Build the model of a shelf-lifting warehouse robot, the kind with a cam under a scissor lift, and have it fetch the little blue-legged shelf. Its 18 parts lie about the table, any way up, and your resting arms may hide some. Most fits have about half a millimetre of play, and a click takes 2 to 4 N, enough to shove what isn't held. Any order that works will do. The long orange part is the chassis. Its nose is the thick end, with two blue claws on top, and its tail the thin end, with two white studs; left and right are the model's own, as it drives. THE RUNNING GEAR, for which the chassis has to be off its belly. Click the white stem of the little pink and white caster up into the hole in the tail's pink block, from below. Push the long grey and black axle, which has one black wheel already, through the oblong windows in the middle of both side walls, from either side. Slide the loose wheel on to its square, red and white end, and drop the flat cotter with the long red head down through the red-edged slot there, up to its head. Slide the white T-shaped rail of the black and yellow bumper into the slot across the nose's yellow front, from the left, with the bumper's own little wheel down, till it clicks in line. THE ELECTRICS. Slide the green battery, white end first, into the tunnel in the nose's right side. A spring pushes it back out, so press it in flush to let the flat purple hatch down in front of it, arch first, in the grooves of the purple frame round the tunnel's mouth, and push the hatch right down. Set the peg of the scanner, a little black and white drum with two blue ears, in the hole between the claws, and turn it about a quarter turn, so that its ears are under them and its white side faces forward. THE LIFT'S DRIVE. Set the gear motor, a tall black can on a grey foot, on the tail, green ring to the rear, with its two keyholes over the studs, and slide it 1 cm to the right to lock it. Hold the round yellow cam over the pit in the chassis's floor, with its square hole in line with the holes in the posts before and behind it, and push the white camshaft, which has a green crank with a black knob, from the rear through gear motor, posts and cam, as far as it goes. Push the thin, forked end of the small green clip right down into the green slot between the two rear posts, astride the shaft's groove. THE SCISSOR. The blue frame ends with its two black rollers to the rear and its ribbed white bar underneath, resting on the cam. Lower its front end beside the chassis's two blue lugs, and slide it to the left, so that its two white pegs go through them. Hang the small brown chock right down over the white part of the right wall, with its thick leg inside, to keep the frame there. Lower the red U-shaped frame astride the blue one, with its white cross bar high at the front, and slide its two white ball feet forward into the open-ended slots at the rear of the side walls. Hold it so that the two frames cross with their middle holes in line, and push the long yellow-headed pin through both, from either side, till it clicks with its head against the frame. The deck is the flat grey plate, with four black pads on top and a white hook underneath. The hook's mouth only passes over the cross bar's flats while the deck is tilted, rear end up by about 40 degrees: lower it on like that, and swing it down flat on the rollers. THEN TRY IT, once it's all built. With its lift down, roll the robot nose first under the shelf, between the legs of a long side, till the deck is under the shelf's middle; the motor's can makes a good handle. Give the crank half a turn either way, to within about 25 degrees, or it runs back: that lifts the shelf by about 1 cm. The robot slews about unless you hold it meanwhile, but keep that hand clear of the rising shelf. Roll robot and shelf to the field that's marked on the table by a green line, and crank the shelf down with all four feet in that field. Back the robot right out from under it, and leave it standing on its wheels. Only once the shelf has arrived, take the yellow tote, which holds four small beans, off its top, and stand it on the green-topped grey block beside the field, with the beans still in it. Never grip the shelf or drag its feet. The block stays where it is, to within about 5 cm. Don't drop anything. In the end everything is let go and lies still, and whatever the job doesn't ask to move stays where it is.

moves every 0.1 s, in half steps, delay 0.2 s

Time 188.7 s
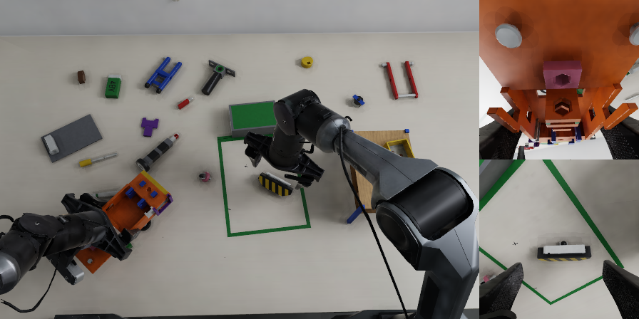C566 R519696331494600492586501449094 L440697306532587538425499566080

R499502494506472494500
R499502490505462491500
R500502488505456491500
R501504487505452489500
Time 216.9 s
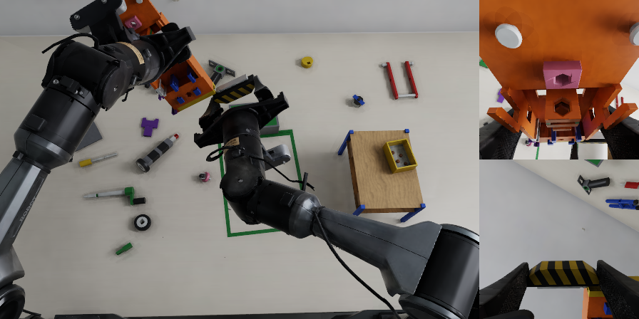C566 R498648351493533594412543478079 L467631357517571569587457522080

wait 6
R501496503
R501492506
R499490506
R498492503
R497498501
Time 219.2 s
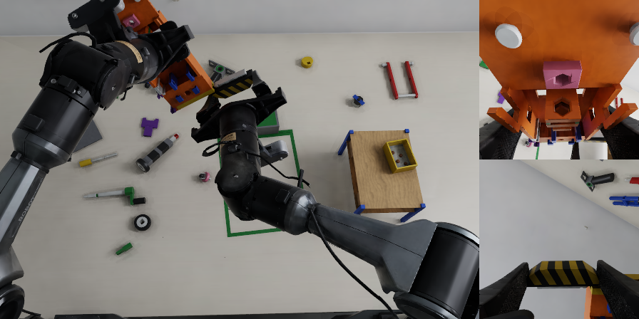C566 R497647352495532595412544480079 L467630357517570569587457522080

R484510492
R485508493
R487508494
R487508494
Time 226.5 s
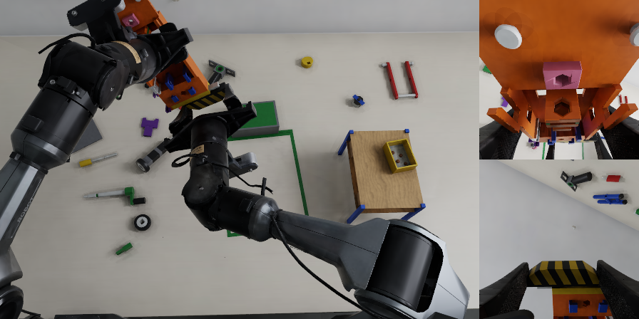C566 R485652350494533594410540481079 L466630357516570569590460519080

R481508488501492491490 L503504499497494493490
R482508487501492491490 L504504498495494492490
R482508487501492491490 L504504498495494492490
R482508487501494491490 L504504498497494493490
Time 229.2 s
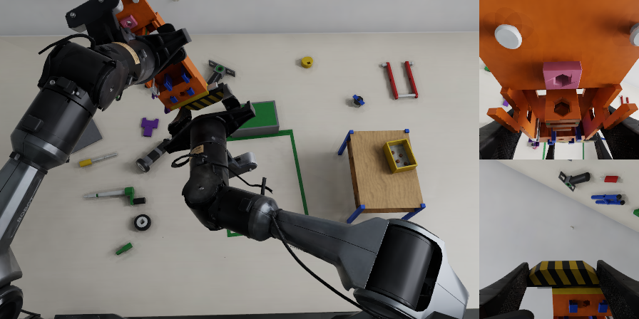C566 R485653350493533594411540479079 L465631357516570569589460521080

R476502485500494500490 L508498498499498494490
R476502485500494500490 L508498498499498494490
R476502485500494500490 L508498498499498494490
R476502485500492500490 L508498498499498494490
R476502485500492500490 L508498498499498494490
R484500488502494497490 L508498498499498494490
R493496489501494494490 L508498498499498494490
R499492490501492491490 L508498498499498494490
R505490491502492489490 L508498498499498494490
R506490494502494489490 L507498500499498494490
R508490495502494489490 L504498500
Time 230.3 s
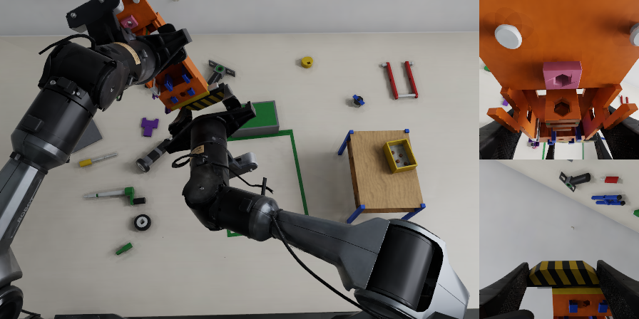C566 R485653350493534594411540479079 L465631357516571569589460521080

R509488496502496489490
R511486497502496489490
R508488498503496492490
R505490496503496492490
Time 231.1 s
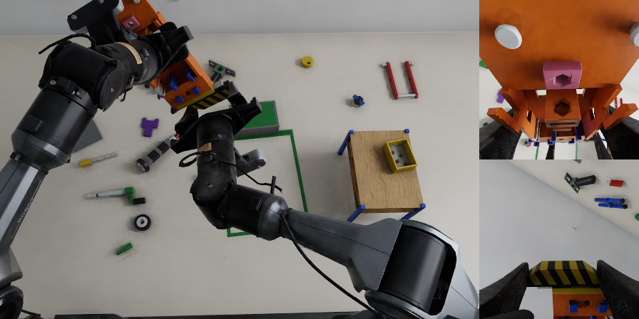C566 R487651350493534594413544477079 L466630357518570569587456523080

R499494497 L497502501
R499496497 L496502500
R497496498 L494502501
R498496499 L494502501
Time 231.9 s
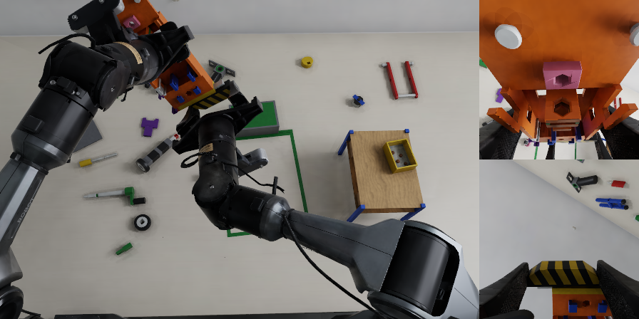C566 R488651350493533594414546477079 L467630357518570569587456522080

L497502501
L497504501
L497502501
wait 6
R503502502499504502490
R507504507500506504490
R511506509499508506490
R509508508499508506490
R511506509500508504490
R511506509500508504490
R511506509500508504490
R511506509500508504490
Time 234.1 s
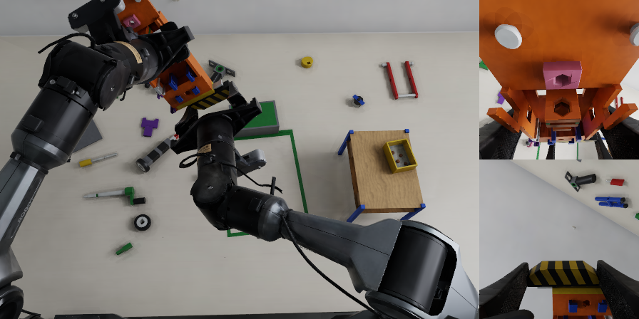C566 R487651350493533594413544478079 L467630357518570569588457521080

R510502506
R509502505
R509502505
R509502505
R507502504
R508502503
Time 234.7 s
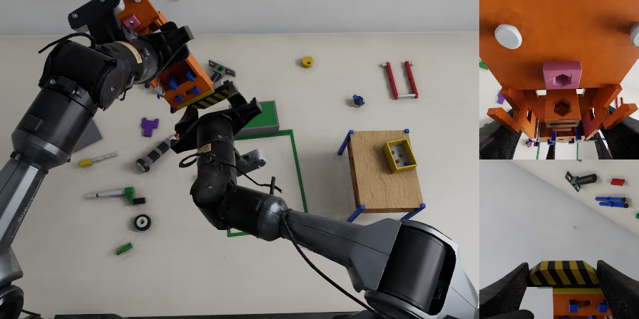C566 R488651350493533594413544478079 L467630357518570569588457522080

R508502503
R505502503
R505502503
R506502501
R506502501
R504502500
R504502500
R503502502
R503502502
hold
R499500497500498500490
R493500493497496501490
R490500489497492501490
R485498486497490501490
R482498484497488501490
R478498486495486504490
R480498487494482506490
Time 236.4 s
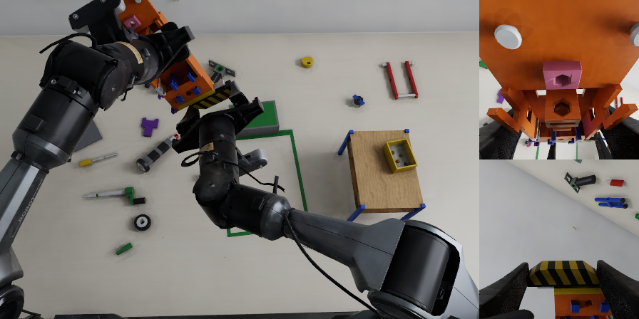C566 R488651350492534594413543477079 L467631357518570569587457522080

R475500487497490505490
R473502486501498506490
R472500485504504505490
R470500484507506504490
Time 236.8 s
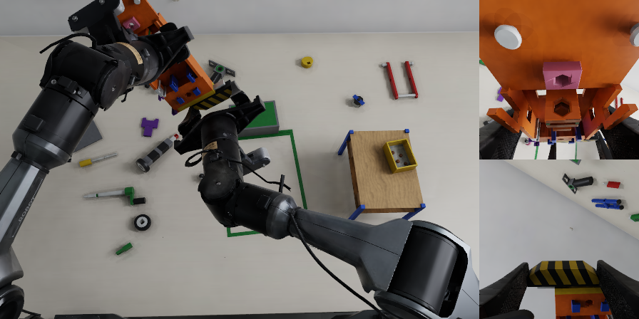C566 R488651350490536593414543474079 L467631357517571568587456523080

R471500487503498502490
R472500488499488502490
R471500489494482501490
R470500488493476500490
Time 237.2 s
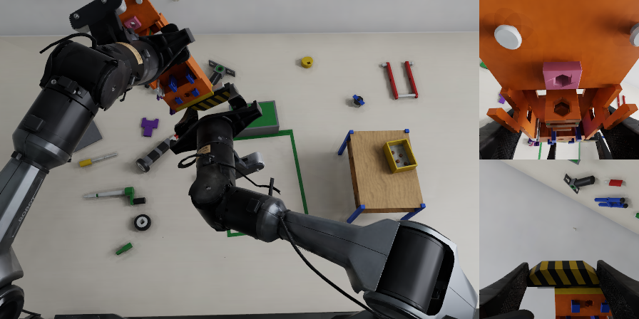C566 R488652349494534594412542479079 L467631357518571568588458521080

R469502486498484499490
R467504482502492497490
R465506481506500499490
R463506480506504499490
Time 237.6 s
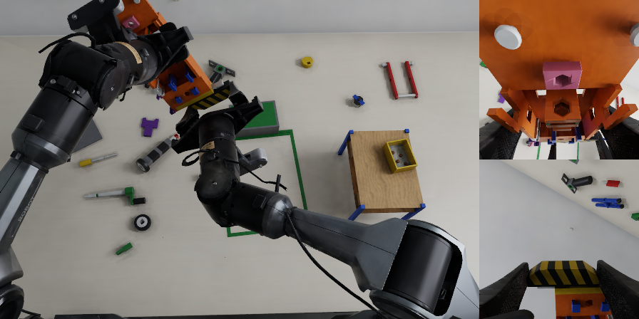C566 R488652350491536593413542475079 L466631357517571569587457522080

R462506481502496504490
R462504481497486505490
R462504481495480504490 L501500498499496494490
R460506480493476503490 L501500498499496494490
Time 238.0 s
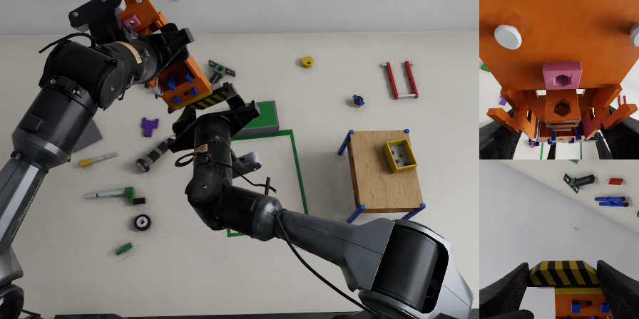C566 R487652350495534594411541480079 L466631357517570569589459520080

R460506477496482502490
R458506476500488500490 L503498499
R454506476504494498490 L503496499
R455508477506498494490 L503496499
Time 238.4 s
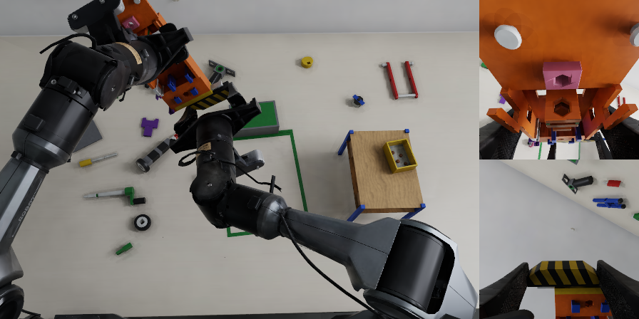C566 R487652350493535593412542477079 L466631357517571569588458522080

R457508478502492497490 L503498499
R459508479499484497490 L504500498
R458510476497482498490 L504502498496494495490
R455512474498482499490 L504502498496494495490
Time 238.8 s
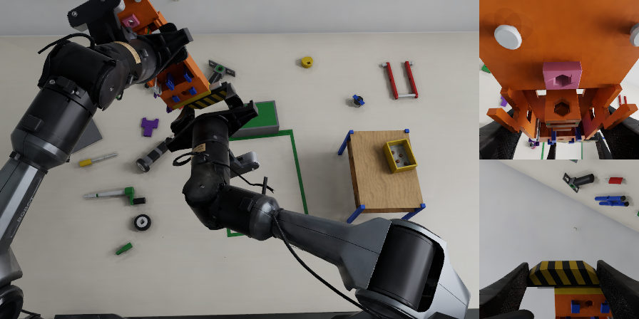C566 R486652350495534594411541481079 L466630357517570569589459519080

R455512474498484499490 L504502498498496496490
R457510474498484499490 L506500499
R459508475499486497490 L507500500
R461510476499486497490 L507500500
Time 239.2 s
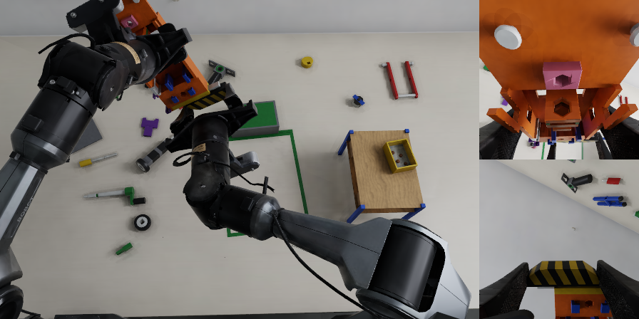C566 R486652350494534594411541480079 L465631357516571569589460521080

R461508476498486499490 L507498500
R461510476498486499490 L507500500
R461510476498486499490 L507500500
R461508476498486499490 L507498500
R459508475499486497490 L506500499
R459508475499486497490 L506500499
R461510476499486497490 L506500499
R461510476499486497490 L506500499
R461510476498486499490 L506500499
R461510476499488497490 L506500499
R461510476499488494490 L506500499
R461508476499488494490 L506500499
R461508476499488494490 L506500499
R458510476500488496490 L504500500
R458510476500488496490 L504500500
R458510476499488497490 L504500500
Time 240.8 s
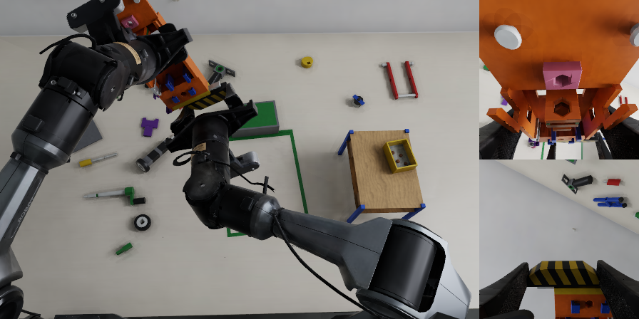C566 R486652350495535594411541480079 L465631357516571569589460521080

R458508476499488497490 L504500500
R458508476499486497490 L504500500
R458510476499486497490 L504500500
R458510476501486498490 L504500500
R458510476499486497490 L504500500
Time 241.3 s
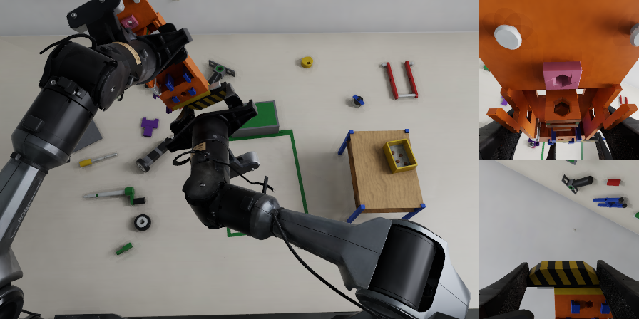C566 R486652350495535593411541480079 L465631357516571569589459521080

R458510476499486497490 L504500500
R458510476500486496490 L504500500
R458510476501486498490 L504500500
R458510476499486497490 L504500500
R458510476499486497490 L504500500
R458510476500486496490 L504500500
R464506478501486498490 L504500500
R469504478501486498490 L504500500
R472502480499486497490 L504500500
R474502481499486497490
R471502482501486498514
R469504481501488498511
R468506480500488500509
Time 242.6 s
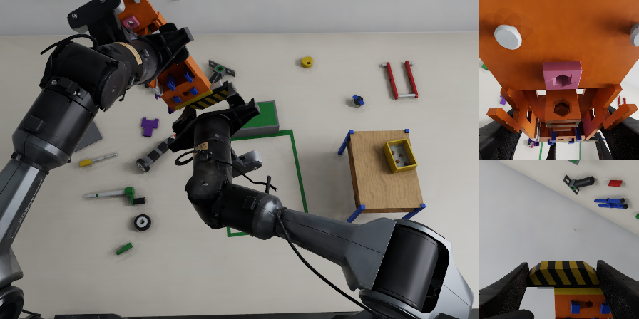C566 R487652350495535593412542479080 L466630357516570569588458522080

R465504481501486498500 L492504505503508514490
R465502481501486498500 L490506505504512517490
R465502481501486498500 L491506504504512517490
R470502484500488500500 L491506504503510514490
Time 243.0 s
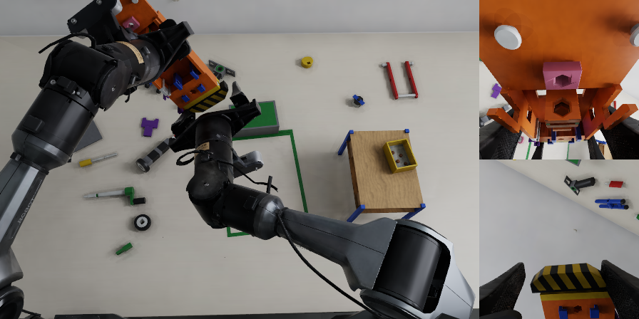C566 R487652350495535593412542480090 L468630356519570569583451527080

R476504485500492500500 L491506504503506511490
R486504492 L493504503500504507490
R495502497 L496502502
L496500502
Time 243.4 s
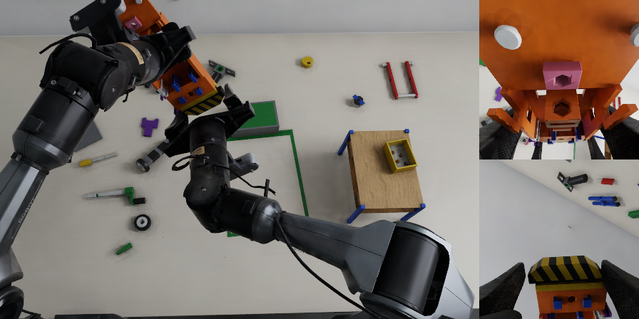C566 R484652348491535593412542476090 L468630356519571568587455522080

L496498502
L496498502
L497498501
L497498501
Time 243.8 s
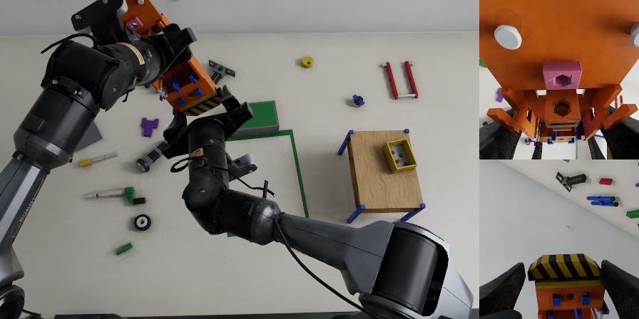C566 R483652348490535593413542475090 L467631356518571568588457521080

L497498501
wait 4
R498504503501502498500
R497510505502504497500
R496510507505506496500
R495504504504506498500
R493498500
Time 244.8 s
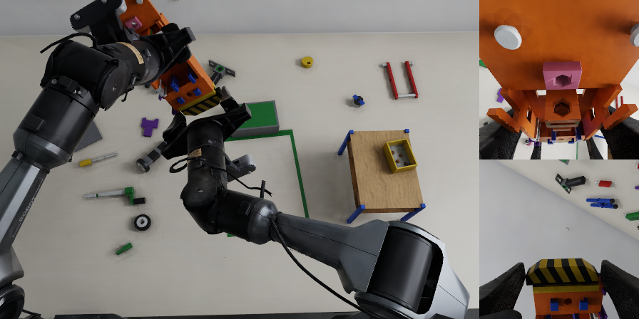C566 R483654348491535593413543476090 L467631357518571568588457522080

R496494500
R498494499
R495498497
R491500495501500503500
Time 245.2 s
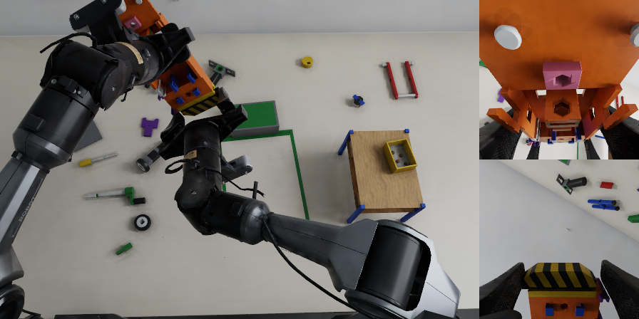C566 R482655348493534594413544477090 L467631357518571568588457522080

R487504494
R484506492499498506500
R482508491497498505500
R482510491497498505500
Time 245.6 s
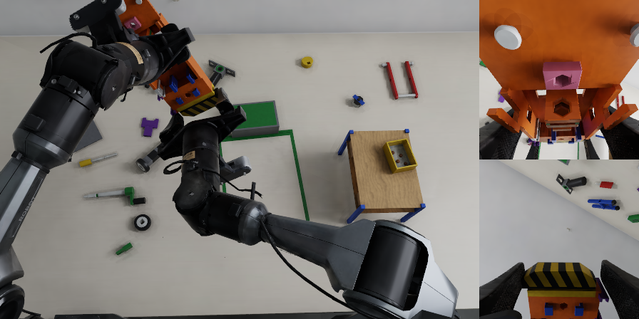C566 R481655348493534594413544478090 L467631356518571568588457522080

R481512493497496505500
R481512493497496505500
R477516491497496505500
R474518489495496504500
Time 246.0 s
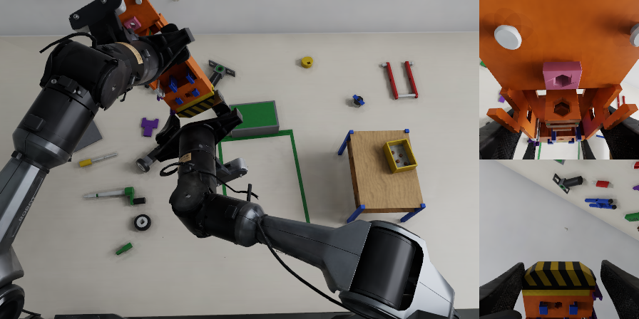C566 R480656348493534594413543477090 L467631357517571568588458522080

R472520488494494506500 L502496501
R472520485494494506500 L503494499
R469522481494494506500 L504496500
R468526480492492505500 L504496500
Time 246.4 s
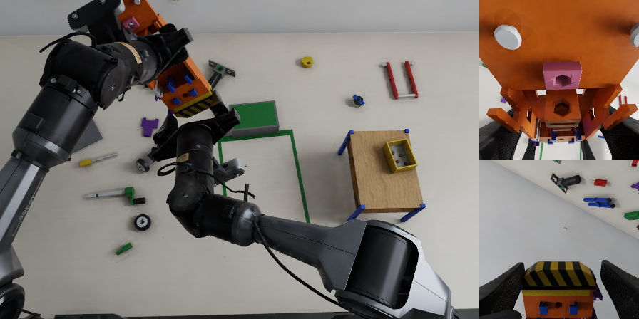C566 R479656348493534594412542478090 L466631357516572568588459522080

R465528481492492505500 L504494500
R462530479492490505500 L504494500
R458532476490490505500 L507494500
R457536474490488505500 L507494500
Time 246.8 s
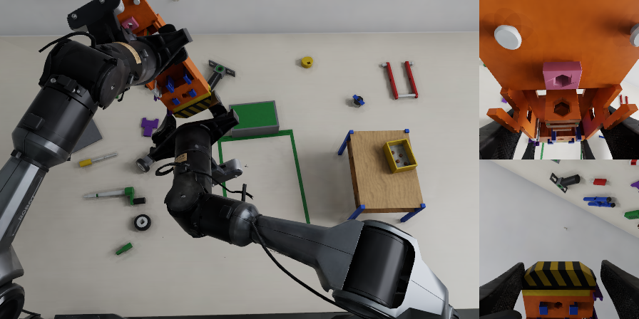C566 R478656348493534594411541479090 L465632357516572568589459522080

R459534475491488504500 L507494500
R460534473491488504500 L509494501
R460534473491488504500 L507494500
R460532473491488504500 L507494500
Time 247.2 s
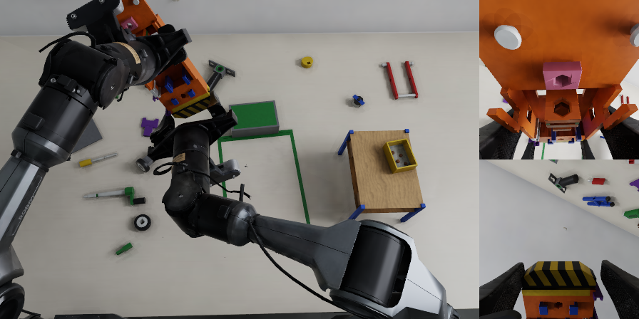C566 R478657348493534594411540479090 L465632357515572568589460522080

R460532473491486504500 L507494500
R462532474491486504500 L507494500
R460532473491486504500 L507494500
R460532473491486504500 L507494500
R490510489497492498500 L507494500
R521488504501498494500 L504494500
R527484502503498492500 L504496500
R525484501503496492500
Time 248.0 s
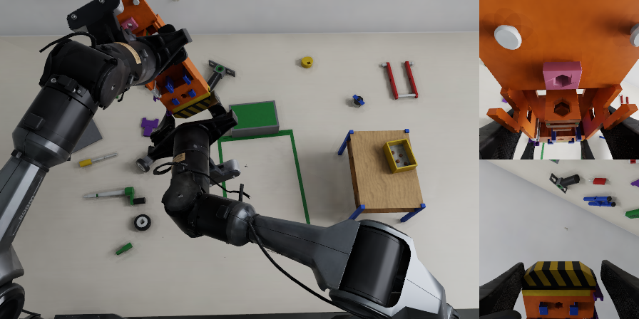C566 R478656348494534594411541480090 L466632357516572568588459523080

R511488479500494496500 L491504499500502507490
R502490463499494497500 L485508498499500509490
R496490457498494499500 L480510497498500511490
R496490457 L481510500498500511490
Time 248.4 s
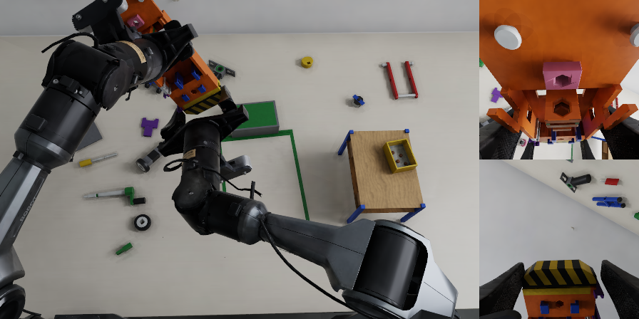C566 R483654348496532595412544481090 L469630357520569569586454522080

R495492462 L484512499497500508490
R498496466 L486512500497500508490
R504494474 L489512498497500508490
R511492479 L489512498497500505490
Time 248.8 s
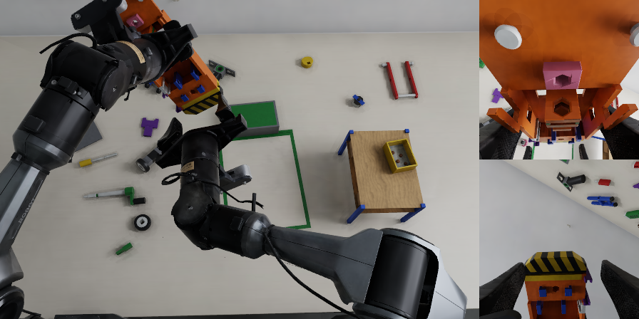C566 R481652342493533594413544478090 L468629357520569569586454521080

R513490482 L492512497
R513490482 L494508499
R511492486 L497504498
R511494490 L498504499
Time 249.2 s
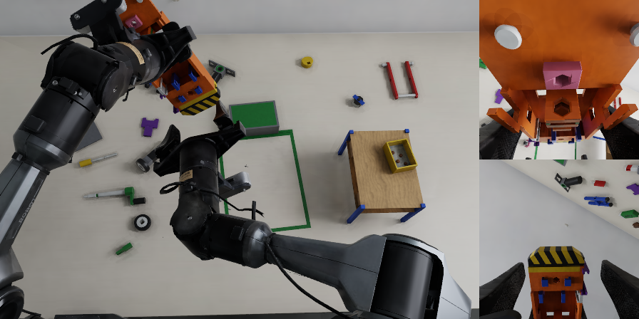C566 R481651339492533594413544477090 L467630357518570569587456521080

R512496496
R511498497
R511496497
R508498498
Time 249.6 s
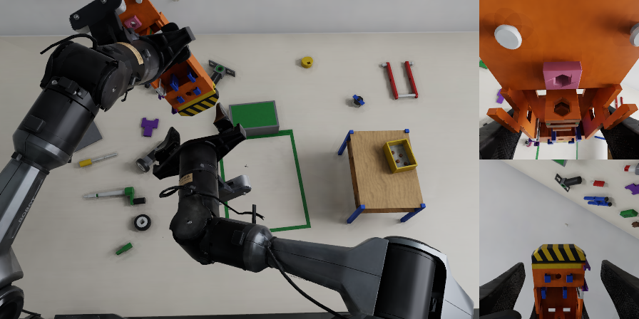C566 R481651338492533594413544478090 L467631357518570569588457521080

R506498499
hold
hold
hold
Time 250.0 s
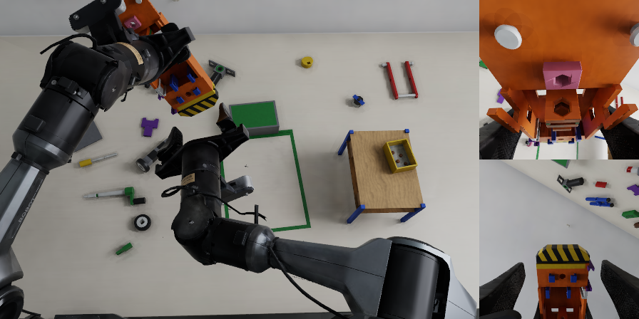C566 R482650338493533594413544478090 L467631357518570569588457522080

hold
R517490506500504500500
R537480513501508498500
R559468518501512498500
R575462523500516500500
R565470521500514500500
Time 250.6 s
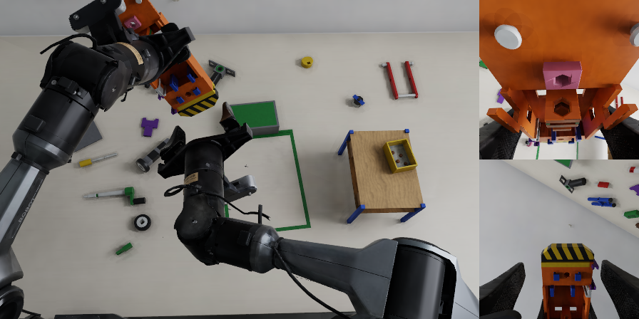C566 R485649338495533594413544480090 L467631357518570569588457522080

R567470518500516500500 L498518492492498497490
R571470518498516499500 L496536483484496495490
R559476515498514499500 L496536483484496495490
R555480513500512500500 L496552472477494495490
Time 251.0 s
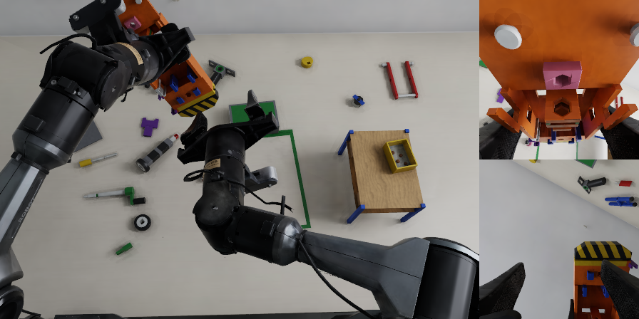C566 R495643340502533594411544487090 L467631356518571568587457522080

R550482510500510500500 L497564463473492495490
R541488509500508500500 L498558466475492494490
R526492507500506500500 L497564458472490492490
R513498506 L498564454469488493490
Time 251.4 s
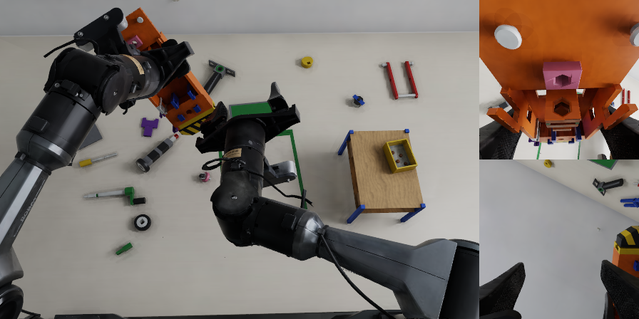C566 R504639342508533594411544492090 L466640352518579559586458530080

R507500504 L498562454469488493490
R504500505 L498564447469488493490
R504500505 L496568441466488493490
R504500505 L497562444468488494490
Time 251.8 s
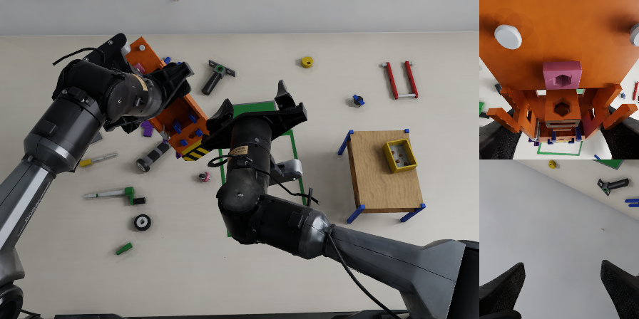C566 R506638342509533594411544493090 L466650346517586547583461540080

R504500505 L498560438466488493490
L502560436465488492490
L503554438468488492490
L509554435468488492490
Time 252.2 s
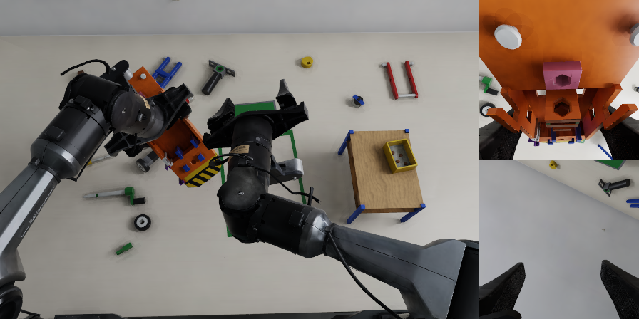C566 R506638342510533594411544494090 L465660337518593533579466551080

L519556432467488489490
L521552435469488490490
L534550434469488486490
L547550435468488483490
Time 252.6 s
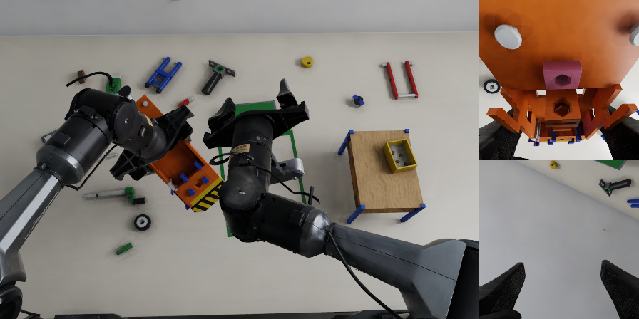C566 R506638343510533594410544494090 L466668329521596520574472561080

L548548441471488482490
L560546448475486480490
L569546453476484478490
L571544457478484479490
